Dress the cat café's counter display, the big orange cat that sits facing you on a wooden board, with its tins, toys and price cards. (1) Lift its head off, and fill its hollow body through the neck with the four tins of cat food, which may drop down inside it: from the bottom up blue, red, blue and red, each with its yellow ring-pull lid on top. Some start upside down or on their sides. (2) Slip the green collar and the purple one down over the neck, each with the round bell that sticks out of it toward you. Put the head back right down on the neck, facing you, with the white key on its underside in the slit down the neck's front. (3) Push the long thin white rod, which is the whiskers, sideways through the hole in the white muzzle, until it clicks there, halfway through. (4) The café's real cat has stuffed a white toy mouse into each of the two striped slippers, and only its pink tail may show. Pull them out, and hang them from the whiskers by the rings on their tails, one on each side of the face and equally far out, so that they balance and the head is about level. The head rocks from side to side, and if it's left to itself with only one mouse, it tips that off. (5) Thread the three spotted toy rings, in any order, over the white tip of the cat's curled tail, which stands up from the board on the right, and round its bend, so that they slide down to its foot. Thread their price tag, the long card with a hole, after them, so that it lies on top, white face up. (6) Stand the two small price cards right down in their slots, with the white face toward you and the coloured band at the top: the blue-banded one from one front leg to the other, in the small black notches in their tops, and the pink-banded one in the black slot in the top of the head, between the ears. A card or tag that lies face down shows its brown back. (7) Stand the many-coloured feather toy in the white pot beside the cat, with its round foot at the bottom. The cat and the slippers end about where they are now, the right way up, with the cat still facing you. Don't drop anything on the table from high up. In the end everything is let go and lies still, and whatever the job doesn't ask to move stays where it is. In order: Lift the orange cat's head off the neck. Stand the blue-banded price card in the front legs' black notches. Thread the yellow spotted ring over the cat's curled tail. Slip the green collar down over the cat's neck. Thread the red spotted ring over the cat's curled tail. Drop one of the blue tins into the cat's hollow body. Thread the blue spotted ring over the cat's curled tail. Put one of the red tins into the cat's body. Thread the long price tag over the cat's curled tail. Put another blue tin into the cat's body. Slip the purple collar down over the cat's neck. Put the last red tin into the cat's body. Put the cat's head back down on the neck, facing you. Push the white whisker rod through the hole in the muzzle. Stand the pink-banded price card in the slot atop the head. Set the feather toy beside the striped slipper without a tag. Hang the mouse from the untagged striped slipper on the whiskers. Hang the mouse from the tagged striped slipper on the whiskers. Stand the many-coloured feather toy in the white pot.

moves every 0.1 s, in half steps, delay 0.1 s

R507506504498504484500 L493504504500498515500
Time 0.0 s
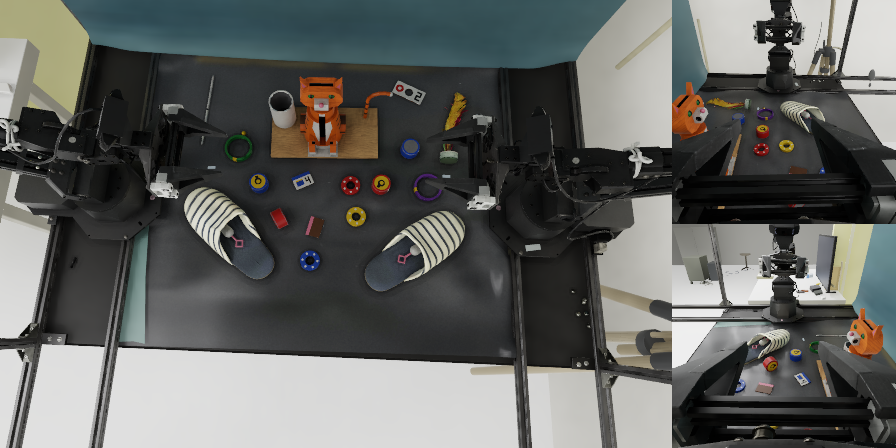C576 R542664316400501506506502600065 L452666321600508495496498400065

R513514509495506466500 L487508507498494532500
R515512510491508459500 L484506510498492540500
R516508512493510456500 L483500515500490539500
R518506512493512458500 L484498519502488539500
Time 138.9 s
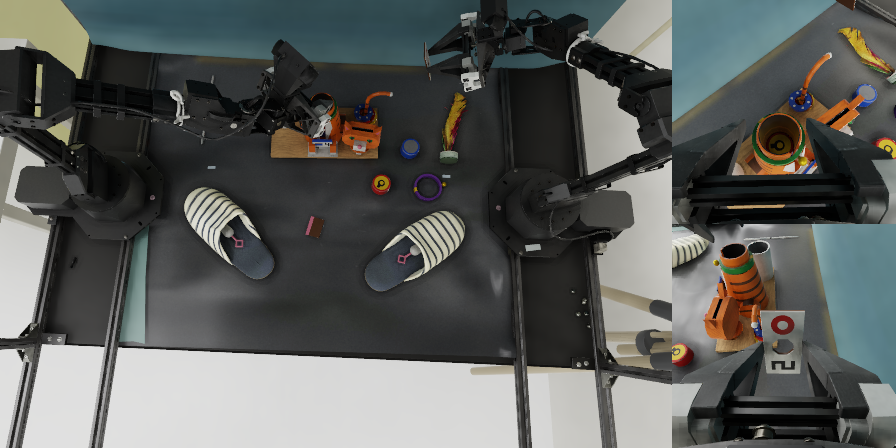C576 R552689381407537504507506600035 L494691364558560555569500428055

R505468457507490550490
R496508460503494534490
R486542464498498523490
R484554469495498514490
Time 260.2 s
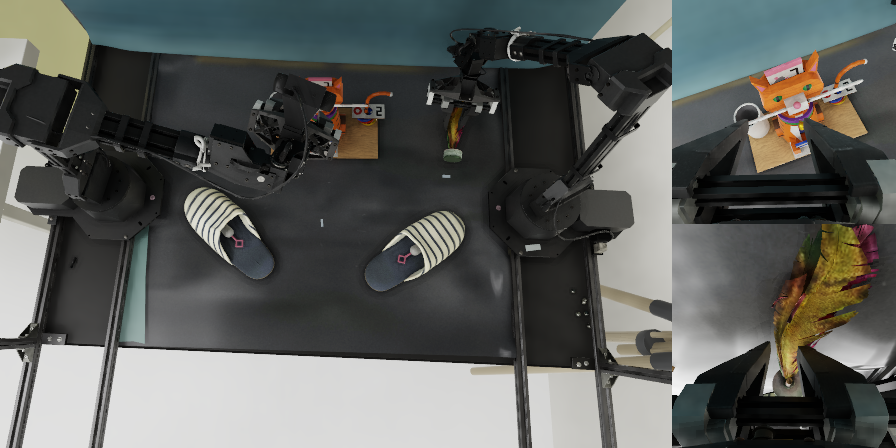C576 R569727365495591460598498482022 L486676346517561578591521464050

L463530462489532530500
L463530460488532532500
L463532460488532532500
L461532463487532530500
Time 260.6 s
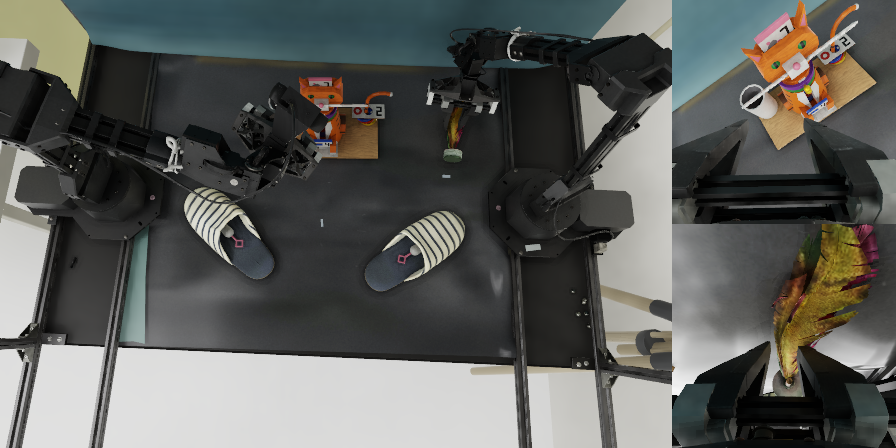C576 R569727365495591460598498482022 L479679338521570568574535442050

L461534463487532530495
L463534462487532530495
L461536463490530532500
L461534463490530532500
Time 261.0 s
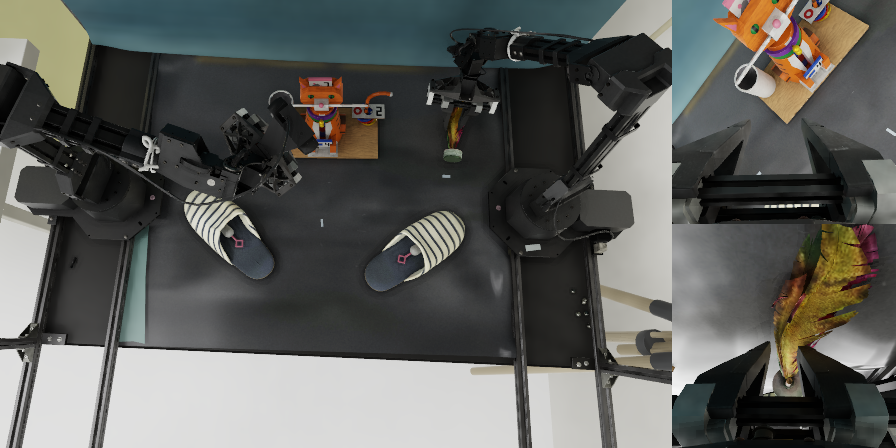C576 R569727365495591460598498482022 L473682333521577560556541428046

R494474485505494503490 L463534462489530530500
R488450470510488506490 L464534464487530530500
R491456467507488504490 L473528476491520521500
R486458456507484504490 L476526479493516519495
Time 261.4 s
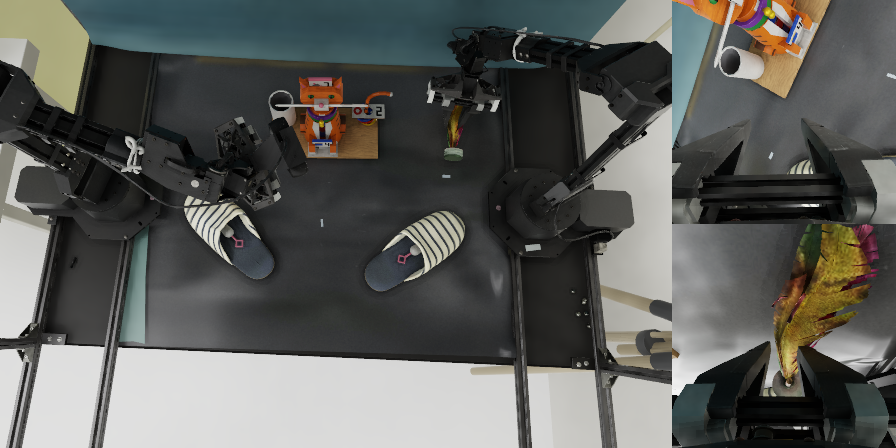C576 R567719362493594465599502487022 L467685327519584551534543416045

R482456449507480504490 L475528478493518520495
R474450443507474504490 L472530474494520522500
R469454438507470504490 L470530473492522525500
R465458439507468504490 L468532471491522527500
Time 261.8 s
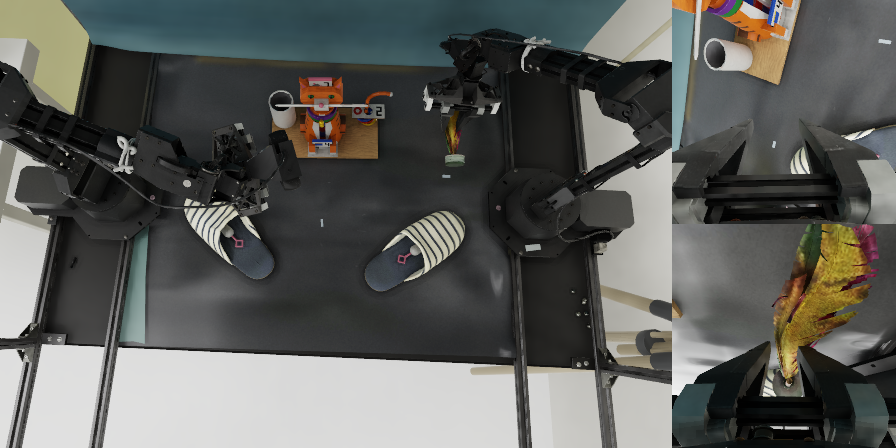C576 R562711355494595470600507500022 L464687323516588545519542412041

R469468446505472503490 L471530477492518523500
R465470447503470503490 L471530475492520523500
R459470449503468503490 L468530471492522525500
R459472455503470503490 L472528474494520522500
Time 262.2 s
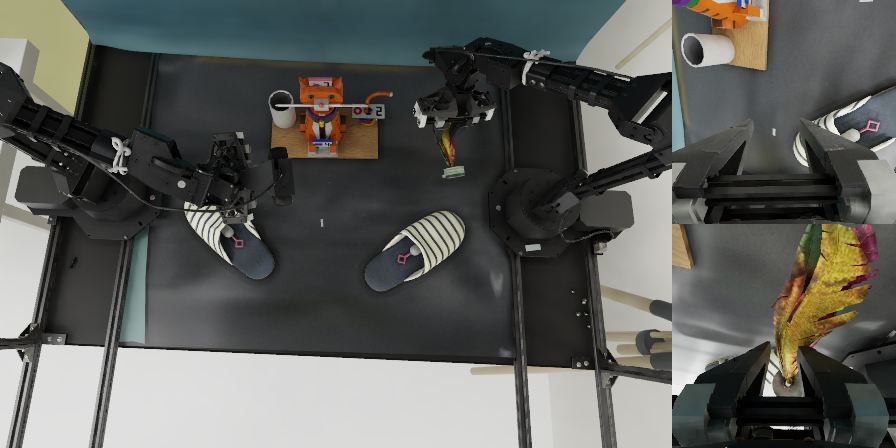C576 R555704344497596472597510521022 L459689318510592539499539408041

R455474454502470501490 L471528475494518522495
R450474453502470501490 L468530473492520525495
R453478455502472501490 L471528477492518525500
R450484453502472499490 L471530477492518525500
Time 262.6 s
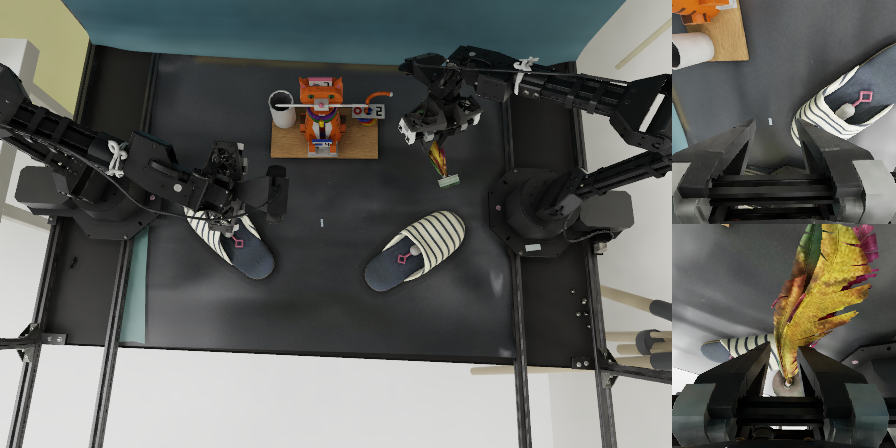C576 R548699337499596473592511537022 L455691315505594534485534407037

R446484452502470499490 L469530475492520525500
R445486450502470499490 L469532475494520524500
R441490449499472498490 L469530475494520524500
R439494450499472496490 L469530475494518524500
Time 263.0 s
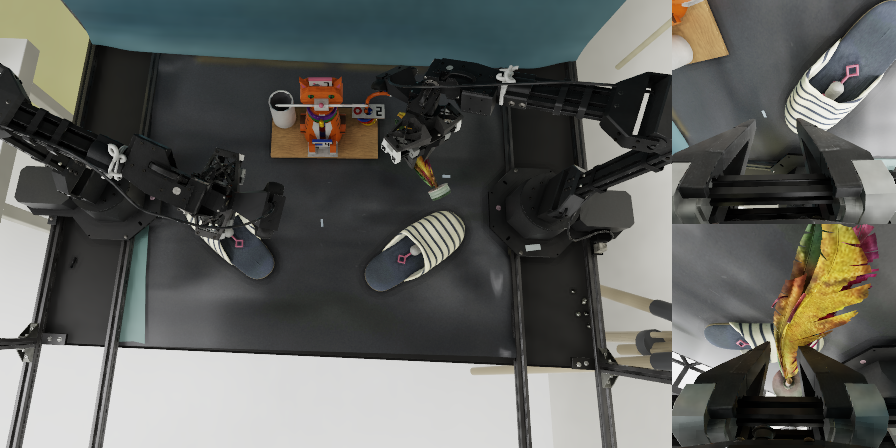C576 R539696328502597474584512553022 L451693311499595530469528409037

R437494449499472496490 L469530475492518525500
R455498462501480498490 L476528481495512520500
R453502465501482498490 L475530482495512520500
R443504463501482498490 L474532480495516522500
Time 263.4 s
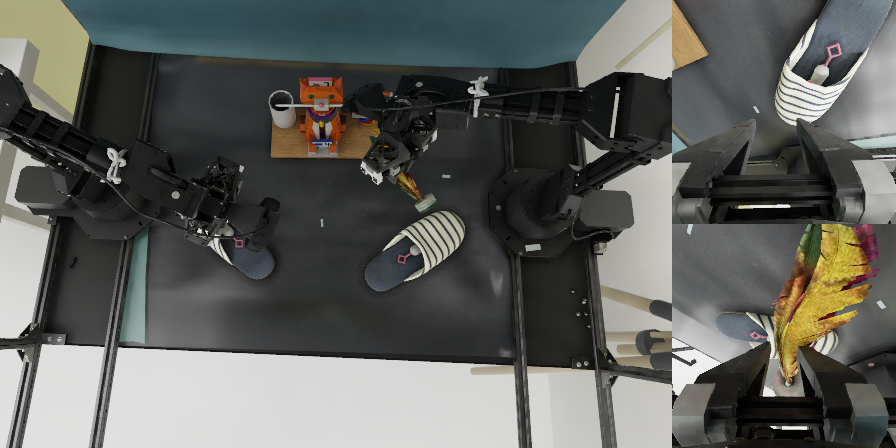C576 R528694320507597475575511565022 L447695307493596526456520413037

R432504454501480496490 L469532477495518526500
R451506463499484498490 L475528482497512521500
R451512465501486498490 L475528482497512519500
R443516465501486496490 L472530481495516522500
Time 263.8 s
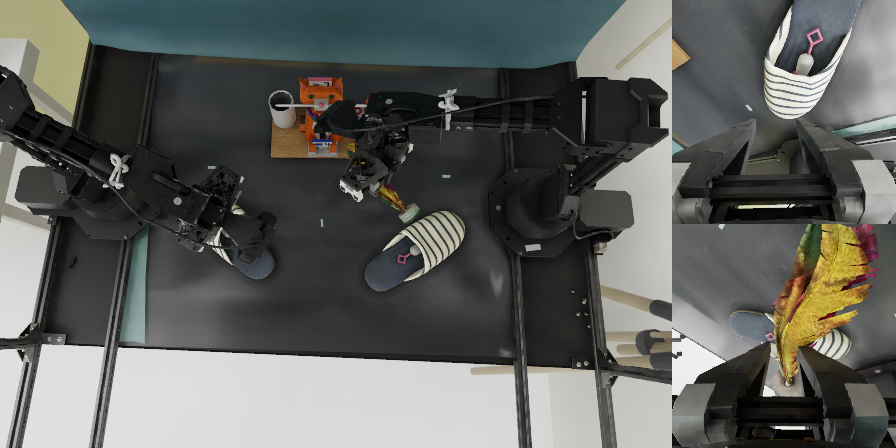C576 R518695314510597476569510572022 L444696304487596524446514417037

R432522460500484494490 L469532475495520526500
R451516465501486496490 L475528482495512522500
R454528475501490496490 L473528484495512522500
R445538479500492494490 L470528481495516522500
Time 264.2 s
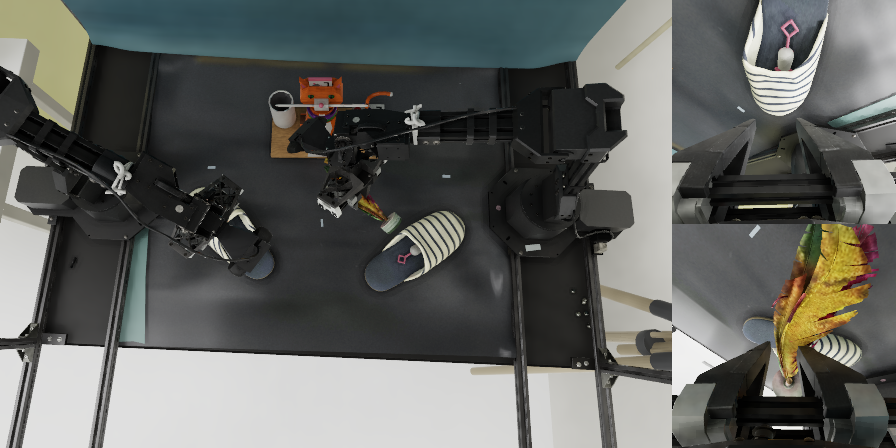C576 R510697309514596477564509577022 L441698302481596523437506422037

R438550477502490491490 L467530478495518526500
R456536483500494494490 L473526482497512521500
R467544492500496492490 L481522493500504515500
R468556502501500487490 L489520497501500510500
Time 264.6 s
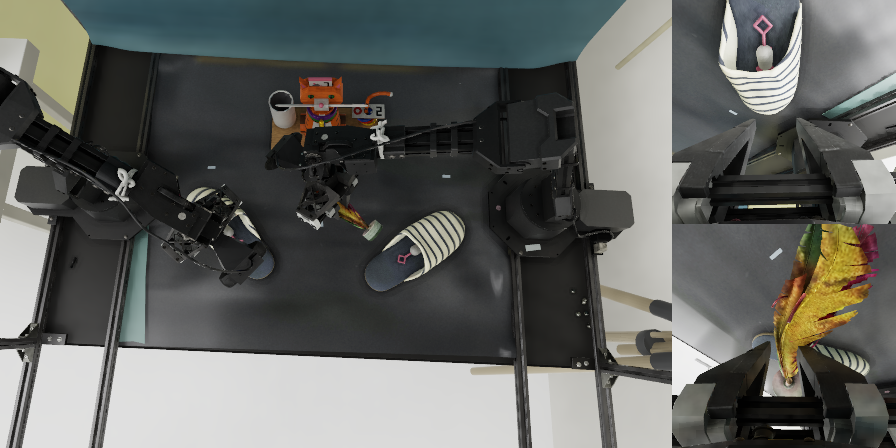C576 R502705306520595478561506579022 L438700299476595522431499428037

R467572507500500485490 L489520499500500508500
R477550506501500489490 L489518499500498508500
R487546512501502489490 L492518500502498508500
R491548519501504487490 L494514500502498506500
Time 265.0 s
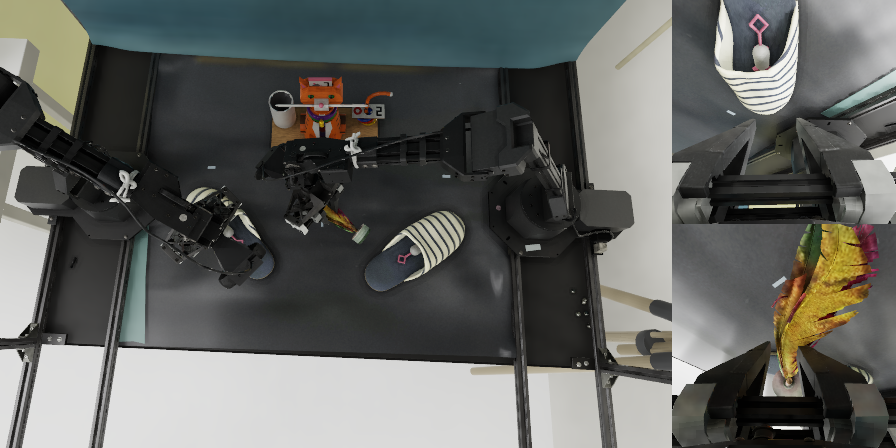C576 R497715307527594478561501579022 L438701299474594522430498428037

R493550520501504487490 L494508502
R495544522502504491490 L496504501
R496536518
R497530511501502498490
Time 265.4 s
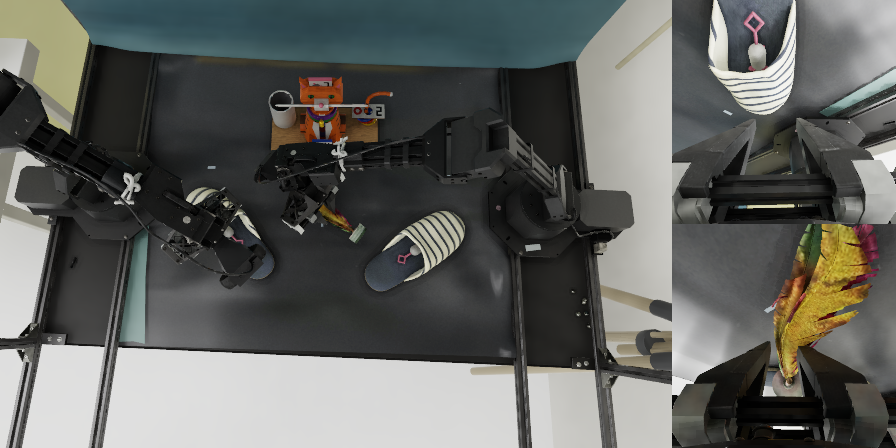C576 R497724309533592477562497578022 L437702299472593523431497428037

R496518509
R496516509
R498512507
R498516507
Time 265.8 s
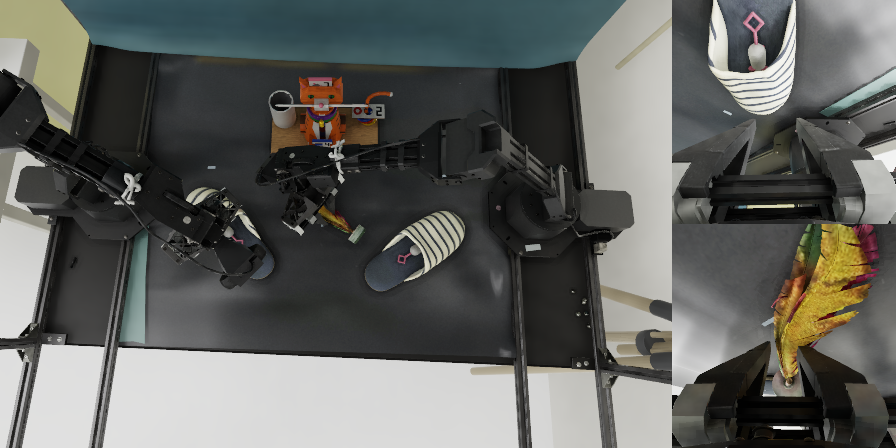C576 R496727309533592477562497578022 L437702299473593523431497428037

R500518506
R502520508
R504518507
R504514507
